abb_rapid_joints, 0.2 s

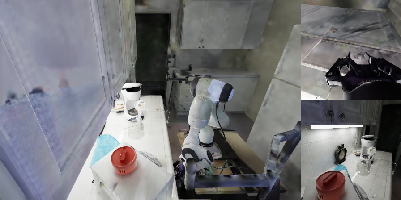R joints 59 17 -11 -159 -106 145 153, 280 181 67, 58 -22 -78, 4 97 -24, 59. Camera 454 827 999, -3 -89 -45, -100 4 0
MoveAbsJ [59.4,17.3,-10.8,-159.3,-106.3,145.4,152.9], vmax, fine, tool0;
g_MoveTo 59.4;

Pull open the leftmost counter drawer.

MoveAbsJ [59.0,17.1,-10.8,-159.4,-105.8,145.5,152.5], vmax, fine, tool0;
g_MoveTo 59.7;
